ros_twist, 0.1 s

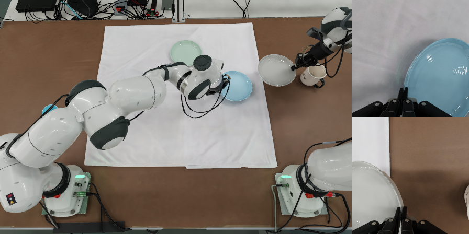R 527 -565 130, -1 39 -92, 2 -92 -39, 7. L 445 -199 47, 17 -35 -92, 36 -85 39, 3. Camera -93 11 1018, 38 2 -93, 0 -100 -2

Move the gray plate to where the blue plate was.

right_twist: {linear: {x: 0.000, y: 0.000, z: 0.000}, angular: {x: 0.00, y: 0.00, z: 0.00}}
right_gripper: {position: 0.000}
left_twist: {linear: {x: -0.002, y: 0.000, z: -0.006}, angular: {x: 0.00, y: 0.00, z: 0.00}}
left_gripper: {position: 0.004}
